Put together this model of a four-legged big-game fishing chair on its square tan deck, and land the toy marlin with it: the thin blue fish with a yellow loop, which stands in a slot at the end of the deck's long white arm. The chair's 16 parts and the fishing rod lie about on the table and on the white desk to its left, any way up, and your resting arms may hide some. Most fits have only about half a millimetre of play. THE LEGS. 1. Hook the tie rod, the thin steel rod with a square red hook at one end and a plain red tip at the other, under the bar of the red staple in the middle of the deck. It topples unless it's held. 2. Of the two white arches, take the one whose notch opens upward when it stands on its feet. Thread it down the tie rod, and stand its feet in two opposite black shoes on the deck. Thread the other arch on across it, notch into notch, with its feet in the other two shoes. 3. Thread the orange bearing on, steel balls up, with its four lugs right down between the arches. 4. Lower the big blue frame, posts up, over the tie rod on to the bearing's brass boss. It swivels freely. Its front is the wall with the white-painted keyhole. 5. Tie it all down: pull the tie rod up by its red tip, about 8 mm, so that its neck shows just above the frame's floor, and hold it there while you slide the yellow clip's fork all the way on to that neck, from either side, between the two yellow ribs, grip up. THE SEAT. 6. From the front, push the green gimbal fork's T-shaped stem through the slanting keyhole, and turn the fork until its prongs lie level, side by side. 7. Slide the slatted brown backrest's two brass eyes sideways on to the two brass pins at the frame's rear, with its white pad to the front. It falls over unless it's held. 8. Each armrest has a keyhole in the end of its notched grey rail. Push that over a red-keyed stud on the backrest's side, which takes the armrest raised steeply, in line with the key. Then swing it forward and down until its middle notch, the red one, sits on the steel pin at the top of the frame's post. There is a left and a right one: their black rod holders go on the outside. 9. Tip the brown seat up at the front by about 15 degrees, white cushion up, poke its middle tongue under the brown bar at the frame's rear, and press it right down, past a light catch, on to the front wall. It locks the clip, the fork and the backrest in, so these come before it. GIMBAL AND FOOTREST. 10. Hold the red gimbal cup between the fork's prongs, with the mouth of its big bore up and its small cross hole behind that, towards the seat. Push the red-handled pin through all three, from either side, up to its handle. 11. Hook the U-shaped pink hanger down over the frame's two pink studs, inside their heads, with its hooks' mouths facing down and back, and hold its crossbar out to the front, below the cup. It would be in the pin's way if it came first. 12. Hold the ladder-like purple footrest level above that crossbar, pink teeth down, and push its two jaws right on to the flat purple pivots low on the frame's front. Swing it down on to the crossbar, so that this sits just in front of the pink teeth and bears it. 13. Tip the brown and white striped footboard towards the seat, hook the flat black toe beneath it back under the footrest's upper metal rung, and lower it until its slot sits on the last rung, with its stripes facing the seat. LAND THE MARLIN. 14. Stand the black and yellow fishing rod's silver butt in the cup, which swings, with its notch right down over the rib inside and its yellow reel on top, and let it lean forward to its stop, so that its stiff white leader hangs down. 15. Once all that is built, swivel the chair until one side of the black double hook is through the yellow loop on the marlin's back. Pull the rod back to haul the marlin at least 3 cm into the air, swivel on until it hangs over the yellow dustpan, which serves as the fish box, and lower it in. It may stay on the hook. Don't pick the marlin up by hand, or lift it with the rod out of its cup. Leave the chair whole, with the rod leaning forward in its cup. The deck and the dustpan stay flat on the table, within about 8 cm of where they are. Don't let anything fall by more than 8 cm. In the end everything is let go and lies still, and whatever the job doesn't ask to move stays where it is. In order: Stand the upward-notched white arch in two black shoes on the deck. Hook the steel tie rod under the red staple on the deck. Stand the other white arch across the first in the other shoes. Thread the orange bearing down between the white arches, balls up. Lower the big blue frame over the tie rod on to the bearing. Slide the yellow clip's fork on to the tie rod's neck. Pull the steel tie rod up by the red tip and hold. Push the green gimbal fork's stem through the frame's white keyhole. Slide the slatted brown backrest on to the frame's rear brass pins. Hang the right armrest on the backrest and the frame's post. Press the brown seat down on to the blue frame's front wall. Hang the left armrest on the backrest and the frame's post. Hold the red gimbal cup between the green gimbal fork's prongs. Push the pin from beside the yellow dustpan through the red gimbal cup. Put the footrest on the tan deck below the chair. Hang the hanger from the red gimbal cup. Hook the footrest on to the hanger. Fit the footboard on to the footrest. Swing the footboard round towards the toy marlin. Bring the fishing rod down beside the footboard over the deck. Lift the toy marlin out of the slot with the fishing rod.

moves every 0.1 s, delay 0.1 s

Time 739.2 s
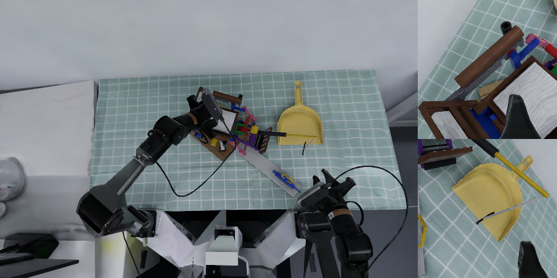C572 R571700283498557582563437546027 L496700337549571551545529416036

L542514494499514506500
L541515492500515506500
L541517491500515506500
R499498501 L542517489500515506500
L542519487500515506500
